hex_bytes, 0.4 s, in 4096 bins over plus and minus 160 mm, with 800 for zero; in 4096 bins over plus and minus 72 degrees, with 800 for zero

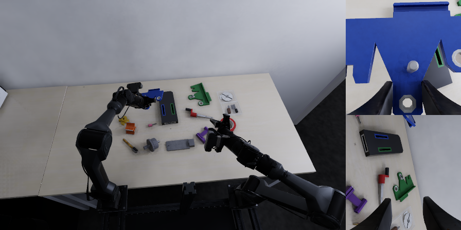R 161 725 409, -37 49 79, 13 -81 57, 33. L -148 843 612, 32 84 44, 95 -30 -11, 32. Camera 1005, -1 84 54, 100 1 0

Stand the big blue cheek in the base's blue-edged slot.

C538AEA5E7C88124C4ACD441AEA5546D07857A6FFF
